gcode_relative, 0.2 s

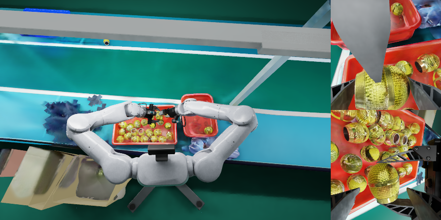R 349 -6 193, 7 69 -72, -3 72 69, 66. L 354 23 161, 5 -69 -72, -98 11 -17, 67. Camera -14 -18 1310, 34 0 -94, -3 -100 -1

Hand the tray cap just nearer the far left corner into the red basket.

T1 G91 G1 X0.6 Y16.3 Z-16.2 A0.1 B0.0 C0.1 S66.5
T2 G91 G1 X0.0 Y0.0 Z0.0 A0.0 B0.0 C0.0 S26.1
